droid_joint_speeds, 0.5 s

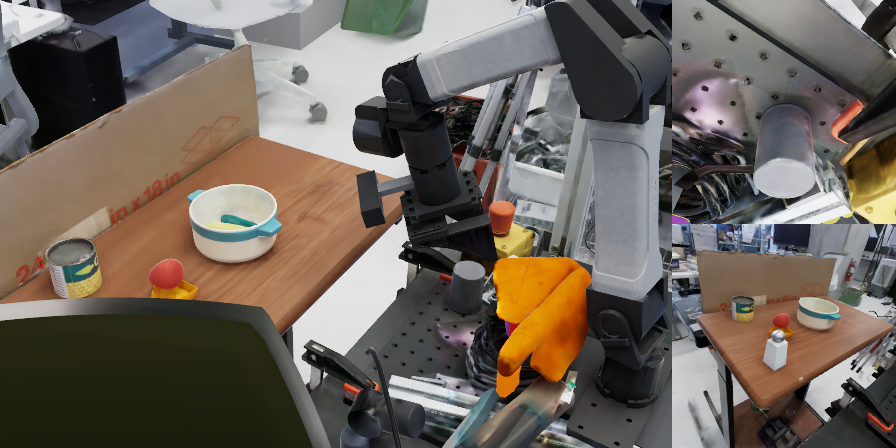R joints -7 102 71 -71 12 -43, 228 -90 77, -23 -17 -96, 61 -80 0, 65. Camera -110 744 687, 47 -68 -56, -82 -57 0

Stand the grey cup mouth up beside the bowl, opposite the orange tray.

[0.06, 0.17, -0.05, 0.18, 0.01, 0.06, 0.11]
